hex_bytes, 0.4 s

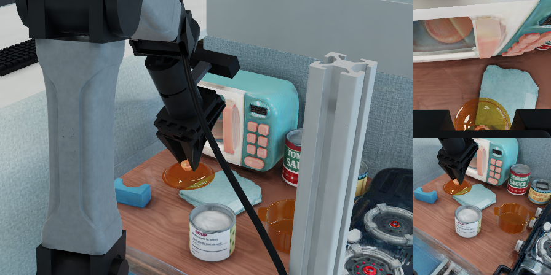R -32 446 725, 28 91 32, 79 -3 -61, 20. Camera 511, 0 48 88, 100 0 0

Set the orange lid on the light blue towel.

7B35E488781E7FC7C0CD6
